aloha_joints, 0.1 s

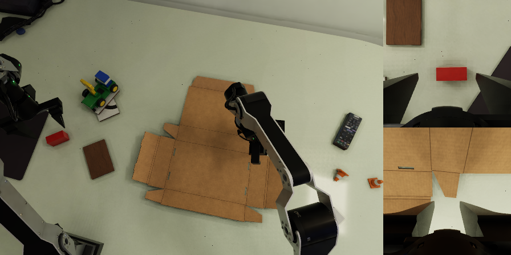R joints 28 139 115 -74 25 115, 416 -153 63, 8 -44 -89, 99 11 4, 38. L joints 34 127 100 -82 2 -3, 294 481 82, -24 -21 -95, -61 79 -2, 84. Camera 155 0 771, 34 9 -94, 24 -97 -1
[0.598, 2.216, 1.753, -1.432, 0.041, -0.061, 0.95, 0.494, 2.429, 2.002, -1.290, 0.436, 2.004, 0.44]

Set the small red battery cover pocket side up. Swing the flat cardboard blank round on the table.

[0.602, 2.284, 1.812, -1.471, 0.034, -0.068, 0.94, 0.474, 2.468, 2.048, -1.305, 0.403, 2.014, 0.43]
